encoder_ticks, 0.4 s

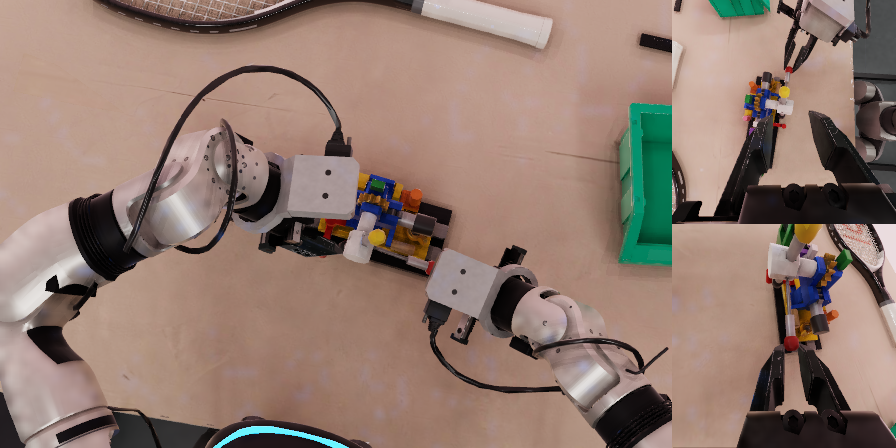R joints -60 -76 68 -15 44 15 26, 295 -86 79, 33 64 -70, 94 -19 28, 14. L joints -87 57 -54 -6 -49 58 -56, 291 27 179, 6 -63 -78, -99 -11 1, 38. Camera 81 -19 936, 27 6 -96, 22 -98 0
1364,1186,2817,1878,2548,2224,2346,14,1055,2691,1437,1983,1490,2709,1407,38

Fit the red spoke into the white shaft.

1351,1204,2811,1868,2559,2250,2337,0,1055,2691,1437,1983,1490,2709,1407,39
